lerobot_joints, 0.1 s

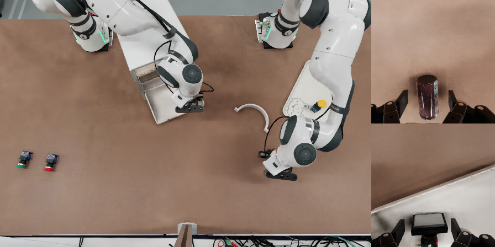R joints 42 44 11 -88 -4 123 51, 394 7 37, -16 -7 -99, 6 -100 6, 74. L joints -5 51 -10 -79 9 120 -9, 669 390 11, -17 2 -99, -12 -99 0, 65. Camera 867 25 1045, -33 -2 -94, 0 100 -3
{"right_j1.pos": 42.4, "right_j2.pos": 43.9, "right_j3.pos": 11.5, "right_j4.pos": -88.4, "right_j5.pos": -4.0, "right_j6.pos": 123.5, "right_j7.pos": 51.2, "right_grip.pos": 83, "left_j1.pos": -5.2, "left_j2.pos": 51.3, "left_j3.pos": -9.7, "left_j4.pos": -79.4, "left_j5.pos": 9.1, "left_j6.pos": 120.2, "left_j7.pos": -9.4, "left_grip.pos": 73}

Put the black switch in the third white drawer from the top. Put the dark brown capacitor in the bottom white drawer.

{"right_j1.pos": 42.3, "right_j2.pos": 43.9, "right_j3.pos": 11.5, "right_j4.pos": -88.4, "right_j5.pos": -3.8, "right_j6.pos": 123.1, "right_j7.pos": 51.1, "right_grip.pos": 83, "left_j1.pos": -5.2, "left_j2.pos": 51.3, "left_j3.pos": -9.7, "left_j4.pos": -79.4, "left_j5.pos": 9.1, "left_j6.pos": 120.2, "left_j7.pos": -9.4, "left_grip.pos": 73}
